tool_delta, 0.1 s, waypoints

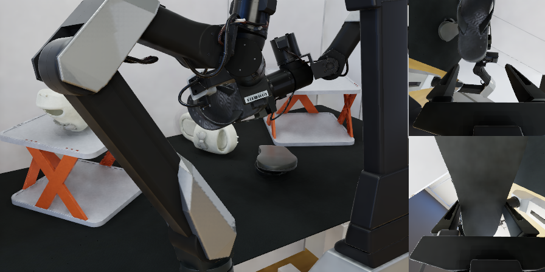R 61 308 941, -85 19 -50, 37 87 -31, 78. L 84 225 832, 15 40 91, -30 -85 42, 95. Camera 553, 0 38 93, 100 1 0

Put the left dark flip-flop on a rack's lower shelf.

R490485494513498508460 L499499500500500500500
